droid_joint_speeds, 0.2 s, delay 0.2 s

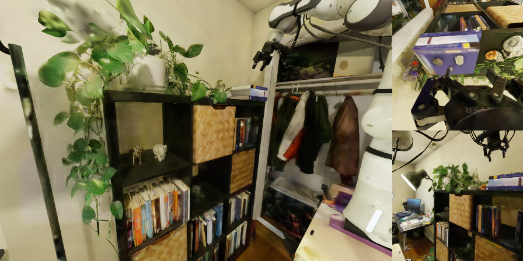R joints -15 0 -13 -77 11 106 -22, 594 -265 207, 49 -5 -87, 11 99 1, 88. Camera 66 683 -46, 77 -61 -19, -61 -79 2

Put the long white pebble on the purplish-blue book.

[0.01, 0.00, -0.01, 0.00, 0.00, 0.00, 0.00, 0.00]
